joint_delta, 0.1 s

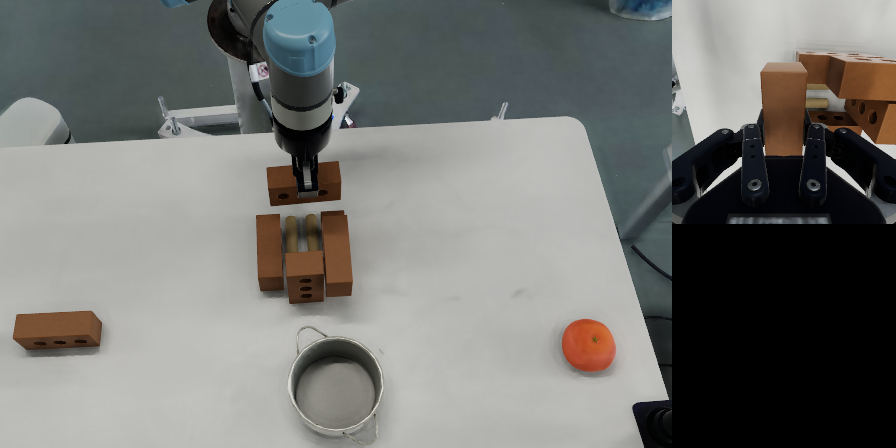R joints 141 -90 -123 -56 90 -69, 375 251 118, 1 0 -100, 86 50 1, 37. Camera 842 485 973, -43 -17 -88, -40 92 2

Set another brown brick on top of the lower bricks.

R486498505496500507463
